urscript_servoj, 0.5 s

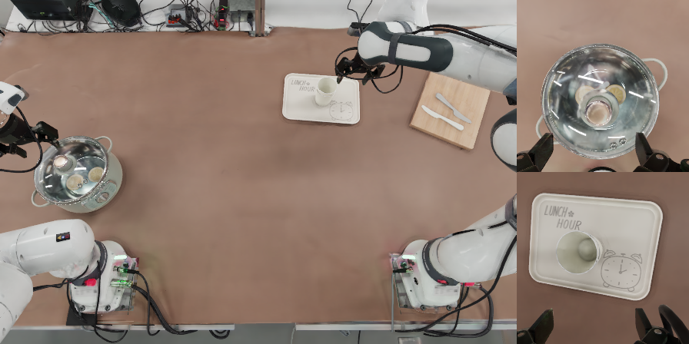R joints 14 14 4 -112 10 129 9, 575 -302 198, -2 16 -99, 7 -98 -16, 84. L joints 13 -45 6 -159 4 116 -4, 289 633 272, 0 1 -100, 35 -94 -1, 84. Camera -83 8 1068, 36 1 -93, 0 -100 -1
servoj([0.2359, 0.2517, 0.0777, -1.9621, 0.1821, 2.2589, 0.1578]) # right
rq_move(0) # right
servoj([0.2305, -0.7813, 0.0974, -2.7749, 0.0735, 2.0193, -0.0679]) # left
rq_move(1) # left

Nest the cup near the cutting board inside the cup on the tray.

halt
